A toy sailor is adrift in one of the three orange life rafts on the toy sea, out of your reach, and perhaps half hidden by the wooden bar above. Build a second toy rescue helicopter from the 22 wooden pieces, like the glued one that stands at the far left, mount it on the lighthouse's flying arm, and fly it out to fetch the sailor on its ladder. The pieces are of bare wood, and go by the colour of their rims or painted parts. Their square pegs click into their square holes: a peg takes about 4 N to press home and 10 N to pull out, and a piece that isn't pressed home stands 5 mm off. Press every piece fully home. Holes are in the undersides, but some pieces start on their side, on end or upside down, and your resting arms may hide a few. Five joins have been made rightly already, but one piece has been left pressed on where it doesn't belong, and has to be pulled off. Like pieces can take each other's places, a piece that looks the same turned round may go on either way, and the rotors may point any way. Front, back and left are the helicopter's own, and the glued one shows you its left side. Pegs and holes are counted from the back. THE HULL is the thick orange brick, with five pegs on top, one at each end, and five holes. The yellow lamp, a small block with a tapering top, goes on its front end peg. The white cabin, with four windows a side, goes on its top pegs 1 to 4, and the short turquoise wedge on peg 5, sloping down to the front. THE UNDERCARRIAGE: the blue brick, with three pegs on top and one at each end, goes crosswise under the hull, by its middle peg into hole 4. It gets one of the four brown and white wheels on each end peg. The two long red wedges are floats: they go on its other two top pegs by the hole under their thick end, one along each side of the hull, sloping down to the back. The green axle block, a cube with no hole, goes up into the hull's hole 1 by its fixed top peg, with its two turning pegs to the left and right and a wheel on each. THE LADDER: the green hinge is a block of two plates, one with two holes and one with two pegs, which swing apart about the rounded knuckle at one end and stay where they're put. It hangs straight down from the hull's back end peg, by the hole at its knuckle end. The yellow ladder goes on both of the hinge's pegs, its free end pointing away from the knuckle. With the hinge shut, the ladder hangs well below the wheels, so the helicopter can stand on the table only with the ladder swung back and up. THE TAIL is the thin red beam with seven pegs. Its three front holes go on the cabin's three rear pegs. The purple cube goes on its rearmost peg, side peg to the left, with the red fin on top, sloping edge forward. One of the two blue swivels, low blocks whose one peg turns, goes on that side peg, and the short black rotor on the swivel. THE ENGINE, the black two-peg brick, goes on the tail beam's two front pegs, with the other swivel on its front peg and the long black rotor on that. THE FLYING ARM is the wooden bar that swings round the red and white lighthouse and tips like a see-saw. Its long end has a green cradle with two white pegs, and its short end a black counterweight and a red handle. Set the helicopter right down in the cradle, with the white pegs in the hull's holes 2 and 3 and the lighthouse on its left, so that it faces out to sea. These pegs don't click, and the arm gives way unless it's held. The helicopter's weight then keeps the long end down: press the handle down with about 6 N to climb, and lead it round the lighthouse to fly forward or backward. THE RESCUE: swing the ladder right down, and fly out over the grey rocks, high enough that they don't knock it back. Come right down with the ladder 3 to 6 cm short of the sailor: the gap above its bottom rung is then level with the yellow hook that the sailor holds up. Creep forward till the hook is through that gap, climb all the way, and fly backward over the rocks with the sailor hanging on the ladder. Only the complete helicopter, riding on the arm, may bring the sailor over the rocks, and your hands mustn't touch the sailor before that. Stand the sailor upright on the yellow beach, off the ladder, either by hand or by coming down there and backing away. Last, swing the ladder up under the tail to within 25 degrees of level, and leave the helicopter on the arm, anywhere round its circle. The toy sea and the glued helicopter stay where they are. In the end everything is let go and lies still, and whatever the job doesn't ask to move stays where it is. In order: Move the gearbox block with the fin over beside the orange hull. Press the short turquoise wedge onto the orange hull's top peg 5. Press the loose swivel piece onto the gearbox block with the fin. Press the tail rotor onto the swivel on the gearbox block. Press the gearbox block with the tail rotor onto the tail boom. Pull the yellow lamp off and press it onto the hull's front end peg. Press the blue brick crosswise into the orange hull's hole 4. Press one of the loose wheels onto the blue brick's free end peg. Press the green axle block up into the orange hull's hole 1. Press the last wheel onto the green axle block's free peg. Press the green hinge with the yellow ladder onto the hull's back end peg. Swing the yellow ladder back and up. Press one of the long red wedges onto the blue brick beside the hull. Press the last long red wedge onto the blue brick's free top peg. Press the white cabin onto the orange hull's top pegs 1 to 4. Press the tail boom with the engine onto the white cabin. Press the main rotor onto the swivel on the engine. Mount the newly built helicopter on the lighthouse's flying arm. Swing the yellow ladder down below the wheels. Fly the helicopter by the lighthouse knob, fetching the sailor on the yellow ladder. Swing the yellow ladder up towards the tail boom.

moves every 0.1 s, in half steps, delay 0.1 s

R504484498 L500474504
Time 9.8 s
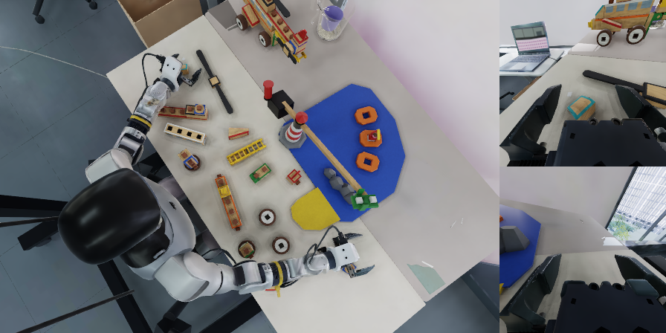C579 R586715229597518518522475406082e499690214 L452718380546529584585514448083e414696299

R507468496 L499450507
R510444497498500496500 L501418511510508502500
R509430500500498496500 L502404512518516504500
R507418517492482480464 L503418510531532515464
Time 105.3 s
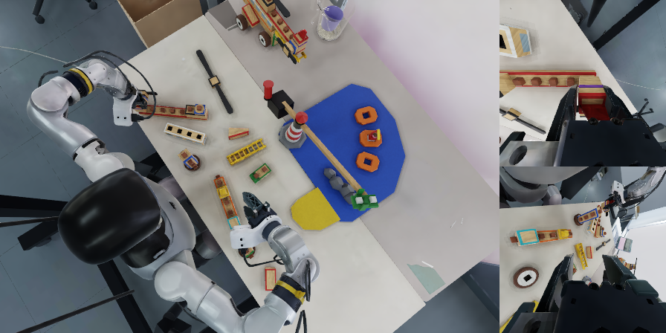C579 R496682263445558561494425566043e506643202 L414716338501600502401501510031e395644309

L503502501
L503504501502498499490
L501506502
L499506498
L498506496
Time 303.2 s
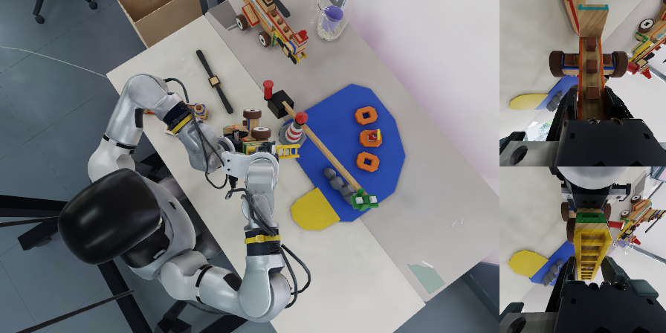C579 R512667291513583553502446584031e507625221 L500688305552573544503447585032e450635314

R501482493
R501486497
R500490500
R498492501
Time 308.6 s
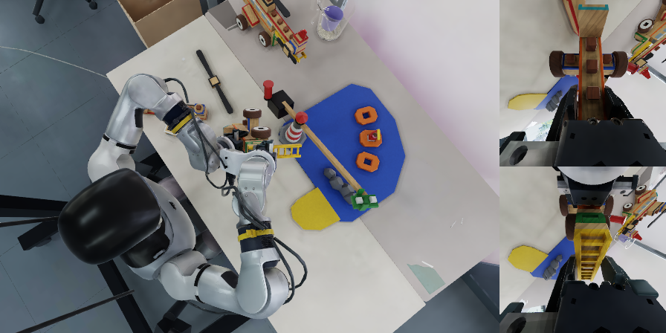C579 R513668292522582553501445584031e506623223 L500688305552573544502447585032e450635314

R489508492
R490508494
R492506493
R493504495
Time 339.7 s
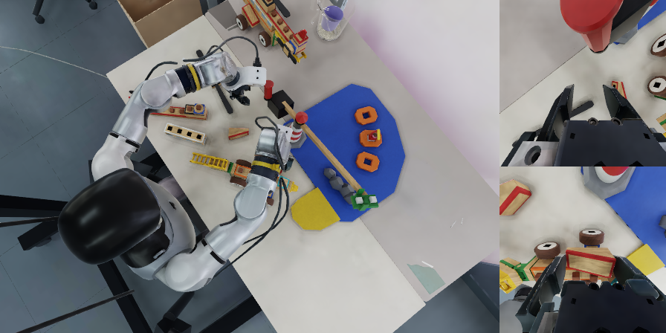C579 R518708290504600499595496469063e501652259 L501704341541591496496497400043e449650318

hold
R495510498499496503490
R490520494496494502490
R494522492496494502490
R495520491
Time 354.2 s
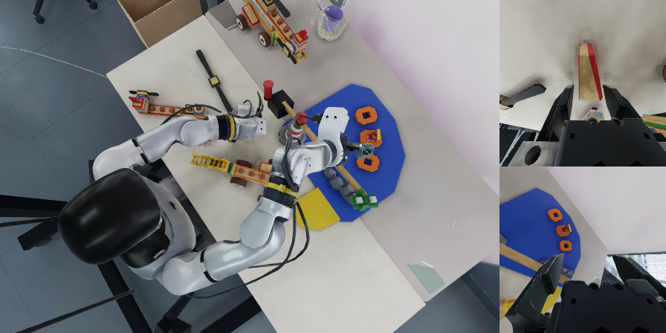C579 R564663293578556527562429468075e506633245 L485724318475597502498502400043e467662300

hold
hold
L504500498497502499500
L505500497
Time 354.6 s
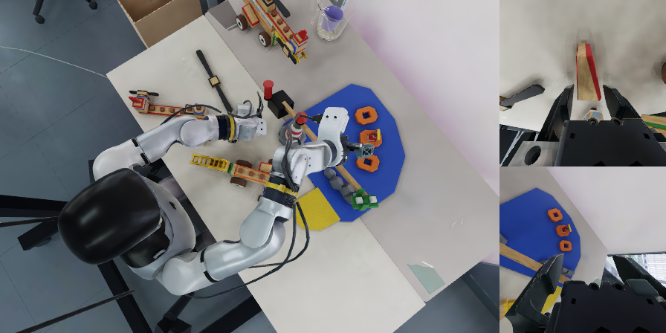C579 R564663293578556527562429468075e506633245 L485724318476597501498501400043e467662300

L504498503
L501498506
L500500504
L500500504
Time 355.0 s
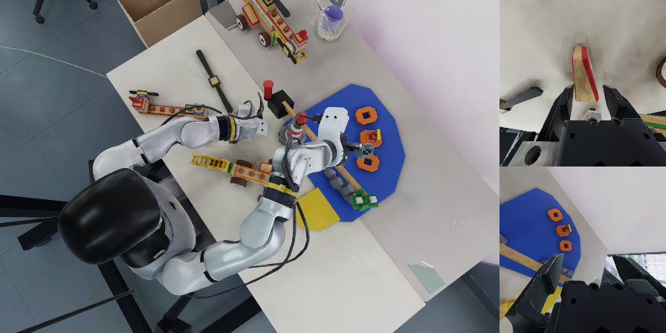C579 R564663293578556527562429468075e506633245 L486724317476597500497499400043e467662300

hold
hold
hold
hold
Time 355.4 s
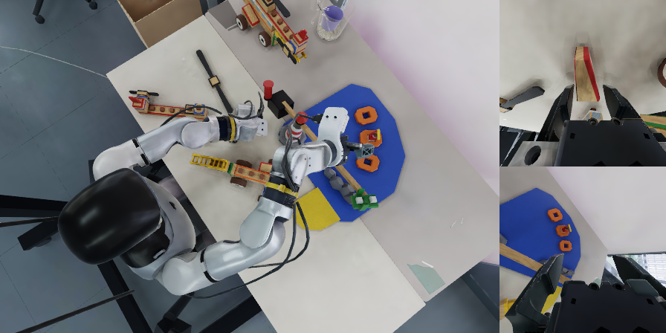C579 R564663293578556527562429468075e506633245 L486724318476597501497500400043e467662300

hold
L500500500500502500460
L500500500500502500460
L500500500500500500469
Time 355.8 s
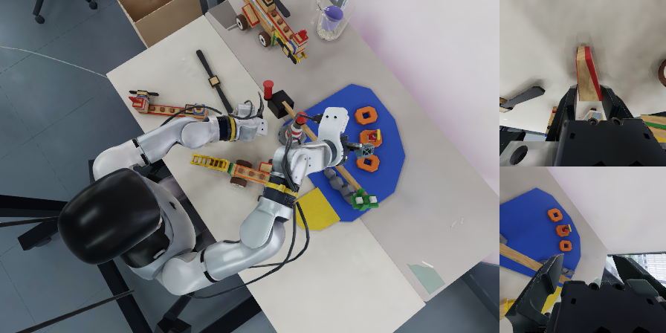C579 R564663293578556527562429468075e506633245 L486724318476597501497500400032e467662300

L499500498497500499469
L499500498497500499469
hold
L503500496
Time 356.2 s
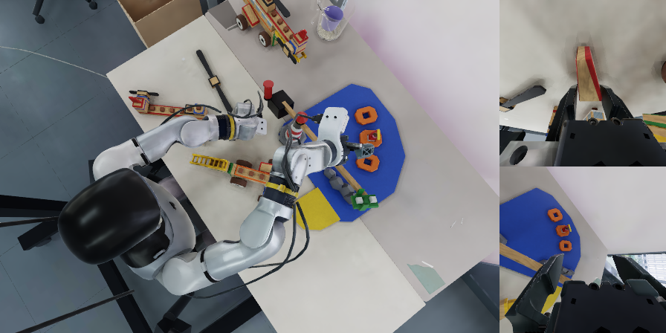C579 R564663293578556527562429468075e506633245 L486724318476597501497500400032e467662300

L503500496
hold
L501474502501500502490
L499448507
L501430493487500498490
L502428478469496493490
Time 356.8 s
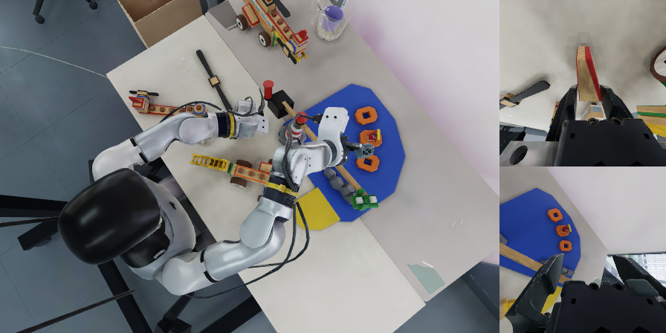C579 R564663293578556527562429468075e507633245 L487717319477597500497499400032e466657303

R484508499498494505507 L512446451449496484490
R469516501497486511507 L523460440438494476490
R446522501495476516500 L530470432431492468490
R429524508496470518500 L540470425430492462490
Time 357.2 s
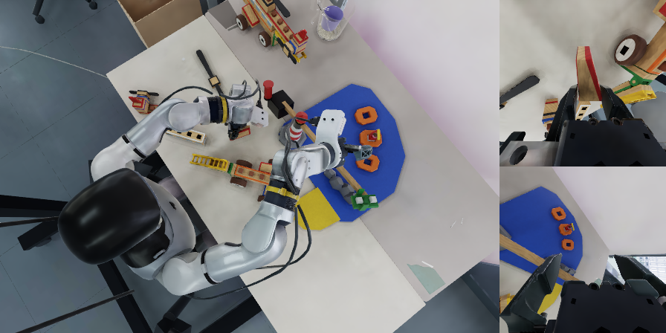C579 R561666292574560531567431473081e508632241 L489709311489594468500467405032e462652308

R406526506494462519500 L544470429433488458490
R389532509495456521500 L550466428434488456490
R370536507493448522500 L551468437443486456490
R356540510493442522500 L551470442447486455490
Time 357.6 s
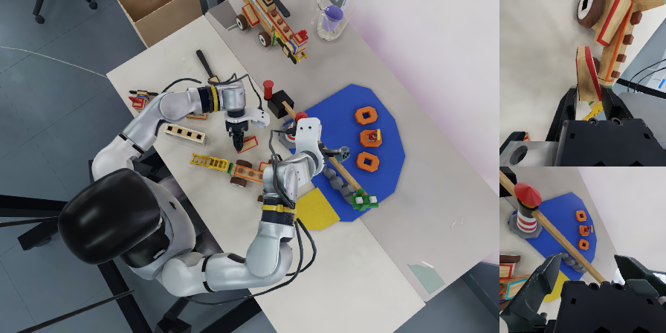C579 R548670292561568541577437489081e509630234 L494707301510578438497438421032e457655313

R351542504492440520500 L546470453455486458490
R348544499491440518500 L545470461462486459490
R360544492492446515500 L539470475471484466490
R374544487491450514500 L534470482475484470490
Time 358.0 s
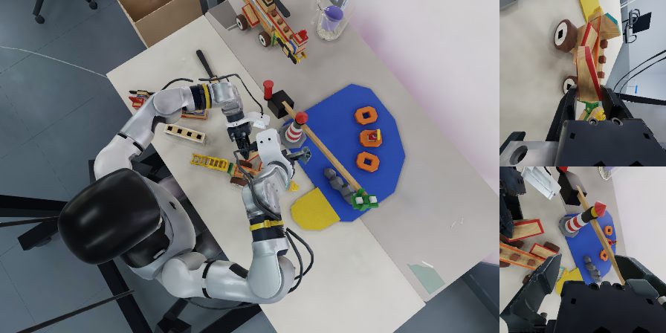C579 R522679291535576555581446522081e510630227 L501705294533555424489422439032e452660316

R397548493492458511500 L525472487484492479490
R413550498494464510500 L516478492491496487490
R447550512497478506500 L510484493495500494490
R475546522501488502500 L508486494495500494490
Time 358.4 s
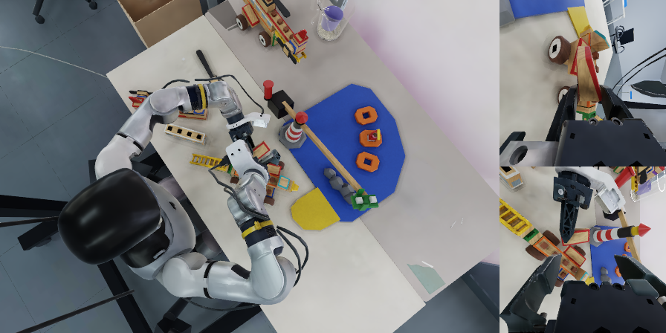C579 R507687291518580557577452542081e511632227 L503703294540549422486420442032e450662317

R493528517 L506486495495500496490
R500510509e499500507 L505486497495500496490
L503490496
L502492499
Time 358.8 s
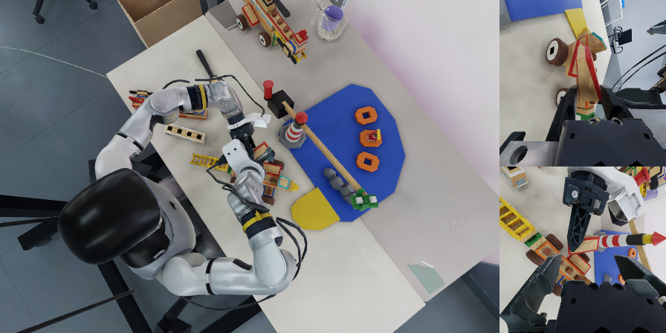C579 R507691293519579558576451542081e512634230 L504702293540547422484419443032e450662317

R495502498 L501494497
R496502500
R496500500
R496500500
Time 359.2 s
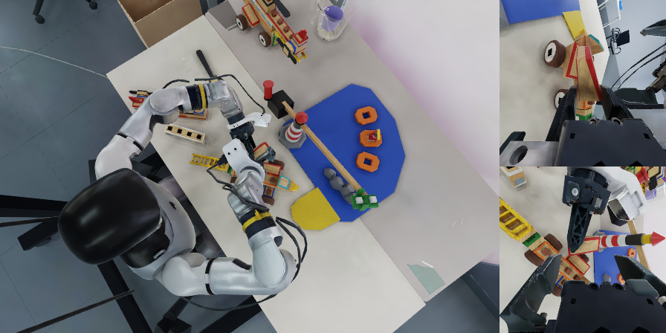C579 R507691293518579558576451542081e512634230 L504701293541546421484419444032e450662317

hold
hold
hold
hold
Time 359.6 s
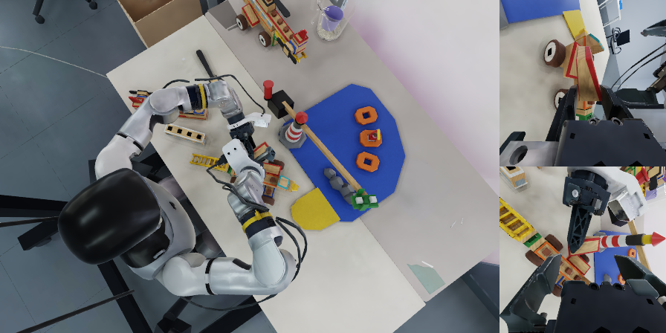C579 R507691293518579558576452542081e512634231 L504702293541546421484419444032e450662317

R496506505496498505500
R491510509492498506500
R498520517494500505500
R506526520
R507522514
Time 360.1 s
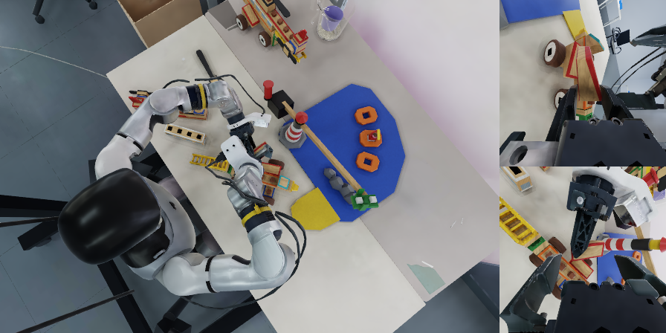C579 R504694295514582555578457545081e511635234 L504702293541546421484419444032e450662317

R512518514
R514516513
R512518514
R510514511
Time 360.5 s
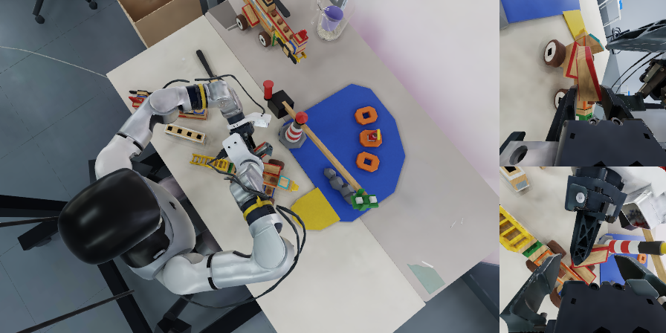C579 R505697297513582555578457545081e512637236 L504702293541546421484419444032e450662317

R509512509
R509512509
R510514511
R510514511
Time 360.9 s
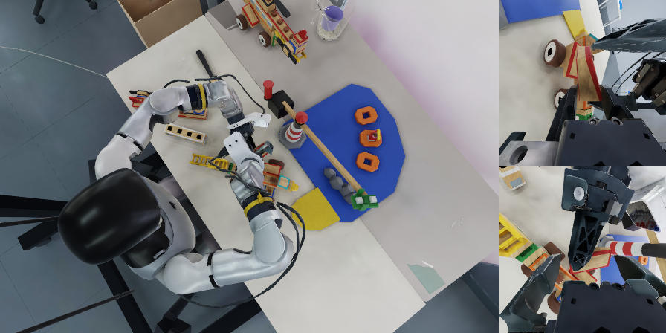C579 R505700299513582555578457545081e512639238 L504702293541546421484419444032e450662317

R511508508
R509502504
R507500501
R504502500
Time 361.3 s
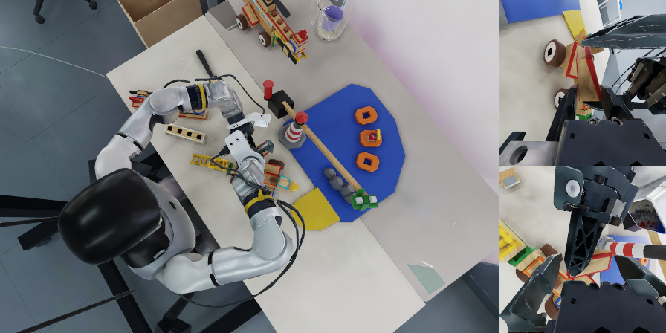C579 R506701300514582555578457544081e512640239 L504702293541546421484419444032e450662317

R504502500
R506502499
R504500500
hold
hold
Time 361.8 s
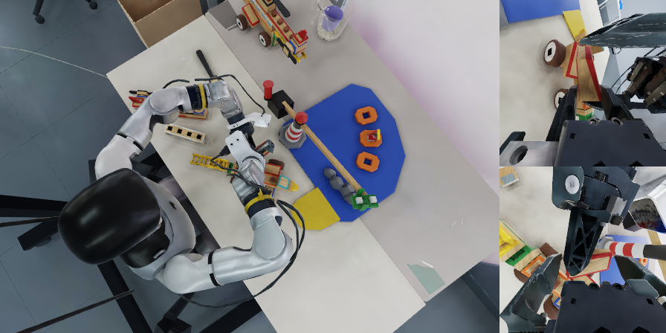C579 R507701300514582555578456545081e512640239 L504702293541546421484419444032e450662317

R502500499499500498460
R502500499499500498460
R500500500500500500462
R497500499500500500467
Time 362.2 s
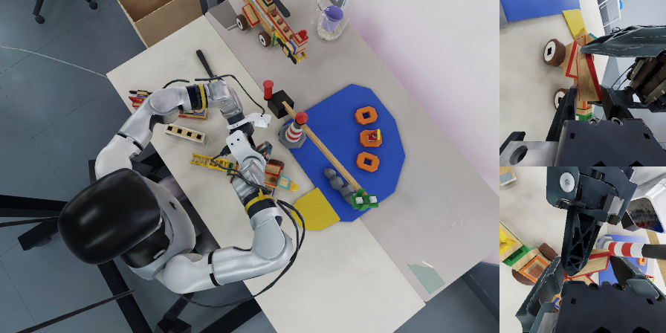C579 R507701300515582556578455544063e512640239 L504702293540546421484419444032e450662317

R499500498500500500467
R499500498500500500467
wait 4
L501502502500500500514
L501502502500500500513
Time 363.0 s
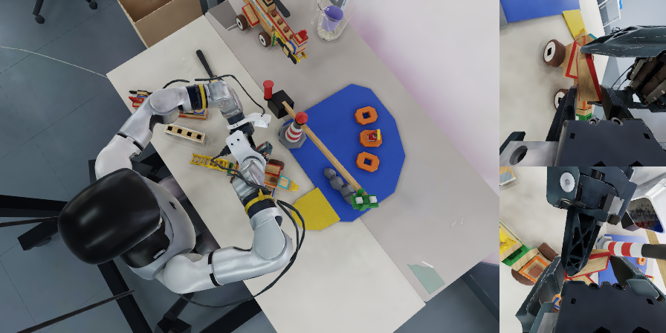C579 R507701300516582556578455544063e512640239 L504702293540546421484419444032e450662317

L501502502500500500511
L497504499
L497504499
hold
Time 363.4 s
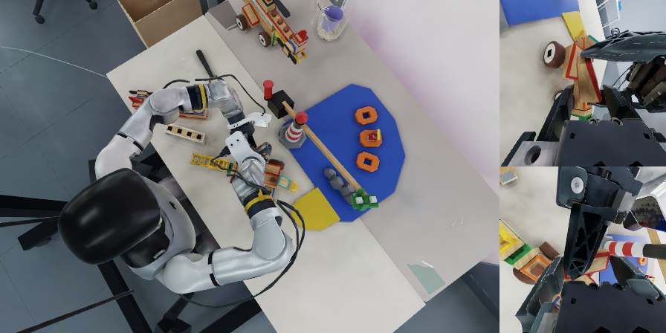C579 R507701300515582556578455544063e512640239 L504702293541546421484419444043e450662317

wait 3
L497498504
L494494510
L488488520
L485482531
L478476541
L476474549
